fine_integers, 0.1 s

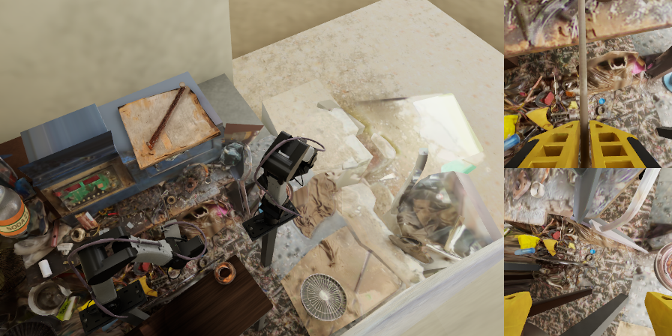R 145 -376 64, 45 53 -71, 27 -84 -46, 94. L 117 40 17, 68 -8 -73, -16 -99 -4, 7. Camera -398 6 1256, 44 -26 -86, -50 -86 0
14512,-37625,6406,-24881,-1785,-7113,9376,11664,4003,1697,28851,-2547,11505,675

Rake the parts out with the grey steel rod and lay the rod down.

14530,-37641,6407,-24883,-1789,-7114,8986,11657,4015,1678,28849,-2550,11500,0
